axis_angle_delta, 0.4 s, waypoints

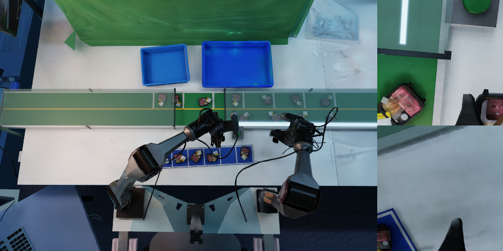R 231 -362 94, -2 0 -100, -28 -96 0, 57. L 261 -97 95, 2 -22 -98, -100 -9 0, 39. Camera 13 2 1231, 24 3 -97, 2 -100 -2

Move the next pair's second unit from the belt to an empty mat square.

right rotation: -0.04 0.76 -0.65 0.1; gripper: 5.8
left position: -3.9 -3.1 -1.6; rotation: 0.99 -0.11 -0.03 1.0; gripper: 0.8
